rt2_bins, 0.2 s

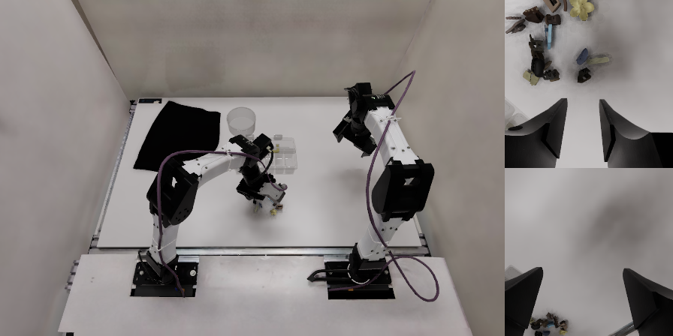R 388 -316 166, 29 -29 -91, -70 -71 1, 86. L 259 21 63, -20 -30 -93, -84 54 0, 36. Camera -183 23 954, 52 1 -85, 0 -100 -1

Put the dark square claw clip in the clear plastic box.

0 128 128 128 128 128 128 1 128 128 128 129 128 128 146
